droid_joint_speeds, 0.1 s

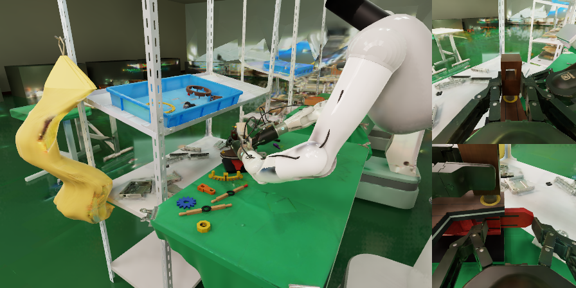R joints 45 -55 -36 70 -55 -19 -3, 537 -104 48, 72 56 -42, 62 -79 1, 72. L joints -50 73 30 -48 36 46 41, 525 -79 133, 62 -78 -7, -78 -62 0, 28. Camera 2 988 551, 47 -81 -35, -86 -51 0

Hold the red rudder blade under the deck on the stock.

[0.01, 0.00, 0.00, 0.00, 0.00, 0.01, 0.01, 0.38, -0.03, 0.06, -0.05, 0.22, -0.02, 0.16, 0.13, 0.85]
